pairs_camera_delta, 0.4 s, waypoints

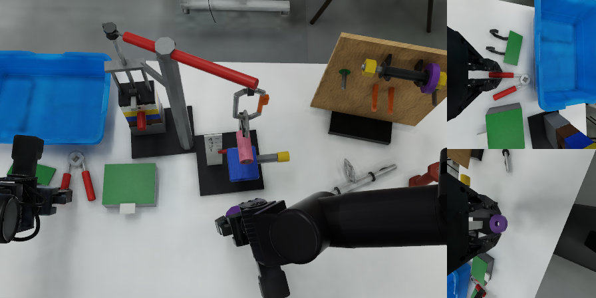R 32 149 946, -15 5 99, -95 26 -16, 56. L -376 104 1018, 3 2 100, 100 8 -3, 17. Camera 1012, 0 -33 -94

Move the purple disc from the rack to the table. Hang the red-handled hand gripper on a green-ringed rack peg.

R: position x=-56 y=+9 z=+20 rotation rx=-0.2 ry=-5.0 rz=-29.2 grip=-14 | L: position x=+0 y=-1 z=+0 rotation rx=-0.1 ry=-0.2 rz=+0.1 grip=-13
